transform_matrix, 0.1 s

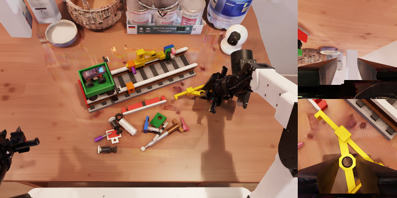R 397 -201 48, 20 48 -85, 93 -37 1, 26. L 205 350 151, 79 20 -58, -25 97 0, 35. Camera 3 -4 784, 45 -2 -90, 2 -100 3
right matrix: 0.309 0.930 0.199 0.397 0.797 -0.368 0.479 -0.201 0.519 0.010 -0.855 0.048; gripper: 0.026
left matrix: -0.564 -0.249 0.787 0.205 -0.148 0.968 0.201 0.350 -0.813 -0.003 -0.583 0.151; gripper: 0.035

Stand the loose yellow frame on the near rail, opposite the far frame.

right matrix: 0.302 0.930 0.209 0.399 0.792 -0.367 0.488 -0.200 0.531 0.018 -0.847 0.056; gripper: 0.013
left matrix: -0.564 -0.250 0.787 0.205 -0.148 0.968 0.201 0.350 -0.812 -0.003 -0.584 0.151; gripper: 0.034
